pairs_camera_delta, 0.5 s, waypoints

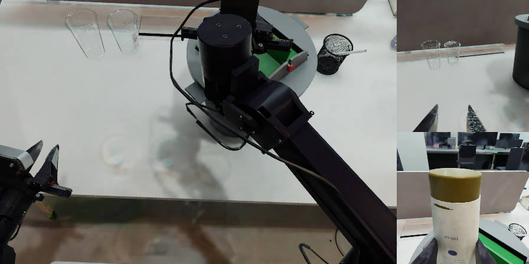R 72 -205 509, 19 -80 56, 98 16 -10, 37. L -297 32 589, 23 -78 58, 97 23 -7, 32. Camera 793, 2 -44 -90

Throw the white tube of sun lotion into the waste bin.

R: position x=+4 y=+15 z=+43 rotation rx=+2.2 ry=-0.3 rz=+0.8 grip=-14 | L: position x=+0 y=-1 z=+0 rotation rx=+0.0 ry=+0.1 rz=+0.2 grip=+1
